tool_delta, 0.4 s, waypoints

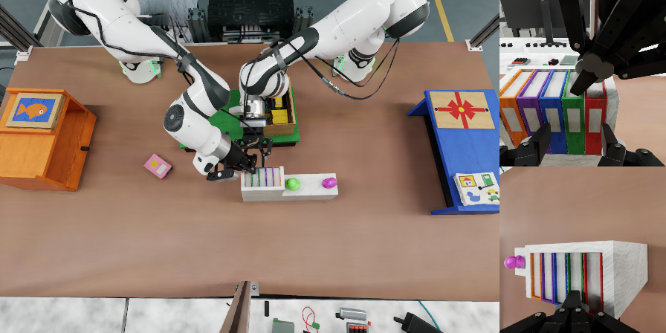R -1 821 264, 54 84 -12, -84 54 -2, 0. L 3 870 297, 2 40 -92, -100 0 -2, 59. Camera 1049, -1 95 32, 100 1 0

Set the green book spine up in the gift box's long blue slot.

R502500506501501500499 L502497498500501500501
